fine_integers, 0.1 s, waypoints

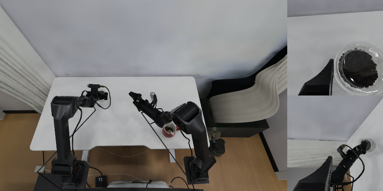R 377 13 261, 71 70 -14, -2 -17 -98, 92. L 519 266 93, 72 -7 -69, -9 -100 0, 90. Camera -88 -26 1059, 52 -2 -86, -3 -100 1
37707,1329,26095,-16542,5911,-6629,9167,51914,26636,9325,28513,-1280,12151,9003

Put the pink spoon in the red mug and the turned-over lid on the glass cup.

37716,1334,26148,-16532,5907,-6634,9314,52107,26649,9704,28509,-1299,12212,8407
